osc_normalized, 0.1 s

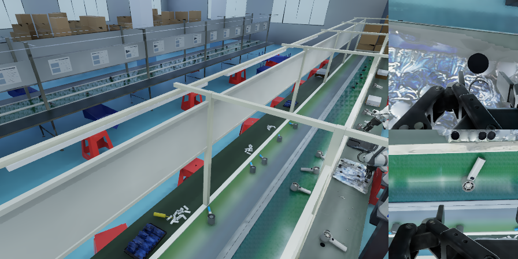R 345 -273 393, 45 1 -89, 2 100 2, 88. L 192 -92 39, 0 0 -100, -10 100 0, 46. Camera 415 2119 1449, 54 -68 -49, -78 -62 0

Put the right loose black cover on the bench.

[0.000, 0.000, 0.000, 0.000, 0.000, 0.000, -1.00, -0.009, -0.007, -0.011, 0.000, 0.000, 0.000, -0.05]
